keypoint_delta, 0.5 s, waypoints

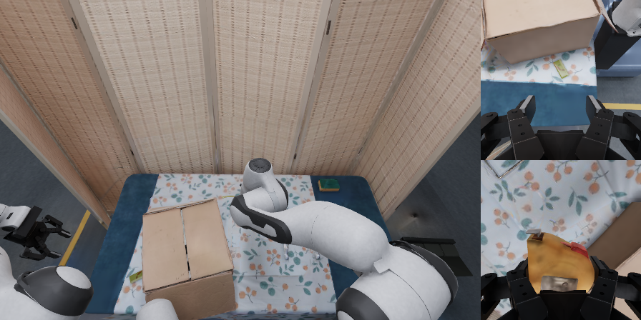R 39 882 511, -8 99 6, -55 1 -83, 63. L -594 808 345, 51 86 0, 1 -1 -100, 60. Camera 1132, 1 74 68, 100 -1 0

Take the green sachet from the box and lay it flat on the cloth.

R295495406497502485510500507 L500500500499501496499501505
